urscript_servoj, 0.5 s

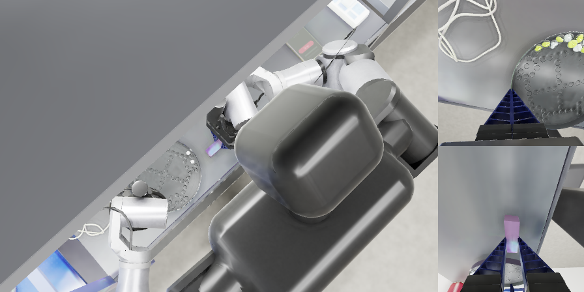R joints -37 -34 54 -112 -44 85 69, 254 -45 29, 0 14 -99, -100 0 0, 25. L joints -8 46 -27 -126 30 92 28, 265 245 36, 21 5 -98, 27 -96 1, 2. Camera 75 129 1209, 14 -14 -98, -69 -73 0
servoj([-0.6493, -0.5848, 0.9343, -1.9463, -0.7758, 1.4896, 1.1957]) # right
rq_move(193) # right
servoj([-0.1376, 0.8072, -0.4774, -2.2056, 0.5182, 1.6078, 0.4969]) # left
rq_move(250) # left

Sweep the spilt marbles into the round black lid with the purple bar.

servoj([-0.6489, -0.5811, 0.9347, -1.9401, -0.7760, 1.4824, 1.1921]) # right
rq_move(255) # right
servoj([-0.1732, 0.8136, -0.5252, -2.1495, 0.5191, 1.5658, 0.4723]) # left
rq_move(255) # left
